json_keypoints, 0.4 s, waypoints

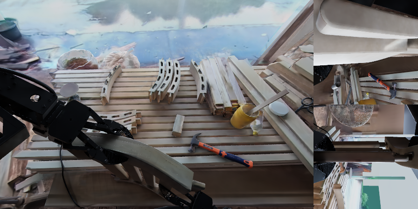R 230 -1 207, 67 74 7, 74 -67 0, 17. L 291 88 419, -36 -73 -58, 90 -44 0, 34. Camera 163 36 761, 57 -11 -81, -19 -98 0
{"right": {"points": [149.6, -89.1, 198.5, 216.4, 12.0, 207.1, 243.9, -13.1, 207.1]}, "left": {"points": [334.5, 175.9, 488.7, 315.9, 76.0, 419.4, 267.0, 99.9, 419.4]}}

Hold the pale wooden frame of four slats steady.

{"right": {"points": [149.4, -88.9, 198.6, 222.8, 6.2, 207.1, 237.5, -7.3, 207.1]}, "left": {"points": [334.2, 175.8, 476.7, 299.6, 83.6, 407.3, 281.7, 92.5, 407.4]}}
